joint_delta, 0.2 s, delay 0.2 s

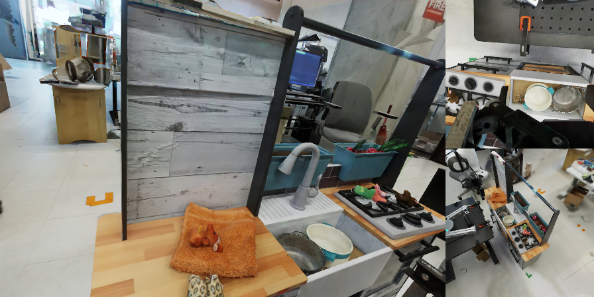R joints -4 -21 1 -148 -11 122 -5, 382 -58 531, -9 -15 -98, -12 98 -14, 90. Camera 270 496 497, 84 -40 -37, -36 -92 16

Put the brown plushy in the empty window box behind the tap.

R473613445533478597380500
